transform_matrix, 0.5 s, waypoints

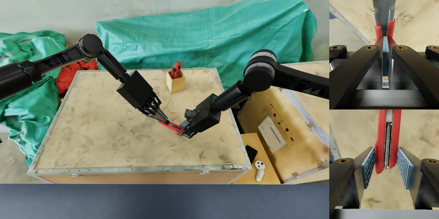R 430 -72 113, 15 40 -91, 95 -32 2, 31. L 463 5 149, -24 -61 -76, 93 -37 1, 0. Base. Head 0 53. Camera 111 1 665, 61 0 -79, 0 -100 0
right matrix: 0.281 0.948 0.147 0.430 0.861 -0.317 0.397 -0.072 0.423 0.015 -0.906 0.113; gripper: 0.031
left matrix: 0.285 0.929 -0.237 0.463 0.704 -0.371 -0.606 0.005 -0.651 0.007 -0.759 0.149; gripper: 0.000
base: 0.000 0.000 0.000
head: 0.000 0.920

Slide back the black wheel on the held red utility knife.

right matrix: 0.281 0.948 0.151 0.430 0.860 -0.319 0.399 -0.072 0.426 0.018 -0.904 0.113; gripper: 0.000
left matrix: 0.282 0.927 -0.246 0.443 0.713 -0.374 -0.593 -0.042 -0.642 -0.008 -0.766 0.136
base: 0.000 0.000 -0.001
